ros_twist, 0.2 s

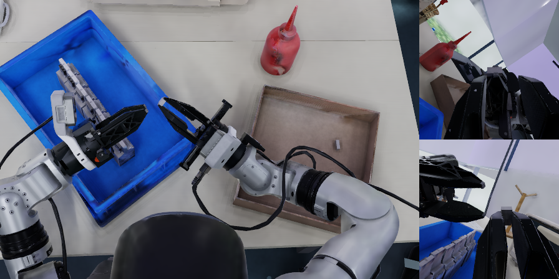R 299 13 178, 47 80 38, 70 -60 39, 8. L 287 52 182, 52 -83 21, -55 -14 82, 29. Camera -1 0 861, 34 -6 -94, -1 -100 6

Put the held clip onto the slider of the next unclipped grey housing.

right_twist: {linear: {x: 0.007, y: 0.015, z: 0.005}, angular: {x: 0.01, y: 0.00, z: 0.01}}
right_gripper: {position: 0.000}
left_twist: {linear: {x: 0.015, y: -0.017, z: 0.008}, angular: {x: 0.00, y: 0.00, z: 0.00}}
left_gripper: {position: 0.030}
